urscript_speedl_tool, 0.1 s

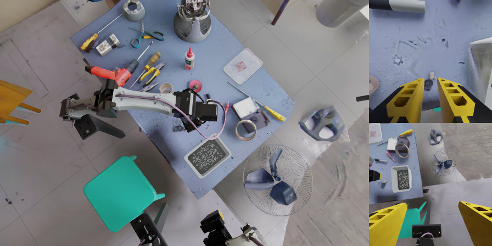R 123 599 -187, 39 88 26, 56 0 -83, 94. L 29 840 172, 10 100 -1, 42 -5 -91, 24. Camera 903, 0 98 20, 100 0 0

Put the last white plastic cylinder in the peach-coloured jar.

speedl(in_tool([0.000, 0.000, 0.000, 0.00, 0.00, 0.00]), a=5) # right
rq_move(0) # right
speedl(in_tool([0.005, 0.002, -0.006, 0.00, 0.00, 0.00]), a=5) # left
rq_move(192) # left
